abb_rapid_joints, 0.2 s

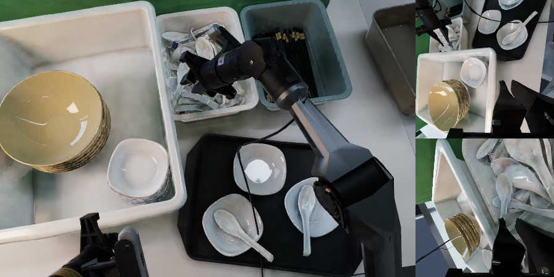R joints 21 134 -127 27 60 45, 503 4 143, 28 55 -78, -39 -68 -62, 28. L joints -40 51 -52 0 61 50, 174 145 225, 41 -36 -84, -91 -9 -41, 15. Camera 132 18 793, 34 -5 -94, -13 -99 0
T_ROB_R: MoveAbsJ [20.8,133.7,-127.5,27.2,60.4,45.4], vmax, fine, tool0;
T_ROB_R: g_MoveTo 27.9;
T_ROB_L: MoveAbsJ [-40.2,51.5,-52.0,0.0,61.1,50.1], vmax, fine, tool0;
T_ROB_L: g_MoveTo 14.8;

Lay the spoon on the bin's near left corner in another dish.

T_ROB_R: MoveAbsJ [22.5,142.8,-139.6,24.9,65.1,50.2], vmax, fine, tool0;
T_ROB_R: g_MoveTo 28.7;
